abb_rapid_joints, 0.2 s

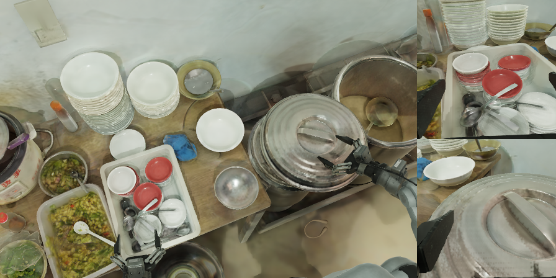R joints -101 53 75 127 44 -32 -32, 422 -331 148, 86 37 -35, 39 -92 -2, 100. L joints 98 -63 -70 -135 -40 32 26, 421 318 175, 93 -28 -25, -29 -96 2, 100. Camera 162 212 1280, 36 -17 -92, -42 -91 0
T_ROB_R: MoveAbsJ [-101.1,53.2,74.5,127.3,44.2,-32.2,-32.1], vmax, fine, tool0;
T_ROB_R: g_MoveTo 100.4;
T_ROB_L: MoveAbsJ [97.7,-63.5,-70.4,-134.6,-39.9,32.0,26.3], vmax, fine, tool0;
T_ROB_L: g_MoveTo 100.4;

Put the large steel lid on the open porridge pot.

T_ROB_R: MoveAbsJ [-101.5,36.3,77.0,115.0,46.9,-31.5,-43.6], vmax, fine, tool0;
